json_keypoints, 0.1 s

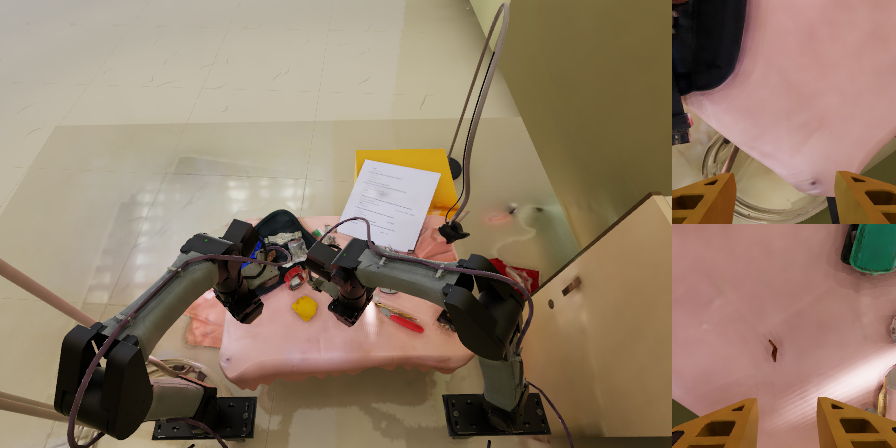R 213 -10 51, -1 -2 -100, 82 -57 0, 25. L 212 236 101, 2 0 -100, -70 -71 -1, 45. Camera -114 20 894, 57 1 -82, -1 -100 -1
{"right": {"points": [214.6, -7.9, 170.8, 195.0, 2.9, 50.8, 231.8, -22.8, 50.8]}, "left": {"points": [209.7, 235.6, 220.7, 189.0, 212.4, 100.3, 234.8, 258.7, 101.2]}}

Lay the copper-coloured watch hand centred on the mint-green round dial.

{"right": {"points": [211.3, -3.1, 156.6, 191.2, 6.0, 36.6, 230.2, -14.1, 36.6]}, "left": {"points": [202.3, 238.2, 220.8, 179.2, 215.4, 100.7, 225.6, 262.2, 101.0]}}
